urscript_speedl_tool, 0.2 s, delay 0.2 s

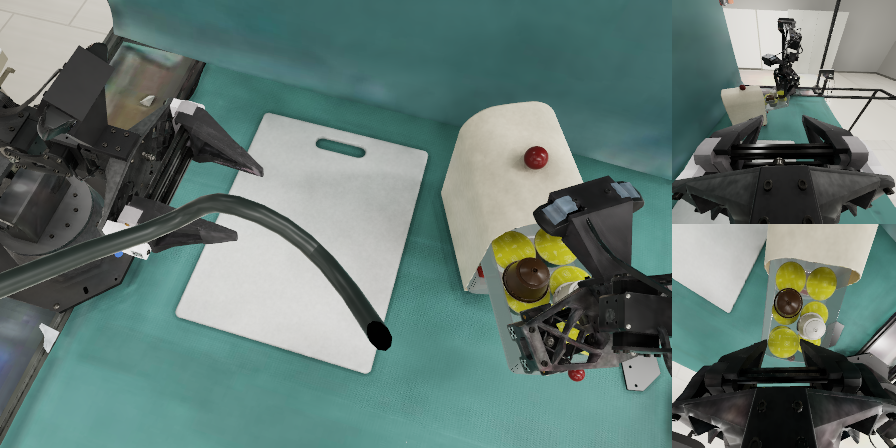R 229 561 165, -8 97 24, 95 0 32, 55. L -90 451 256, 96 10 -27, -27 -3 -96, 66. Camera 737, 0 89 45, 100 0 0

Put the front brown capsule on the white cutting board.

speedl(in_tool([0.020, -0.008, -0.056, 0.00, 0.00, -0.01]), a=5) # right
rq_move(99) # right
speedl(in_tool([0.000, 0.000, 0.000, 0.00, 0.00, 0.00]), a=5) # left
rq_move(0) # left
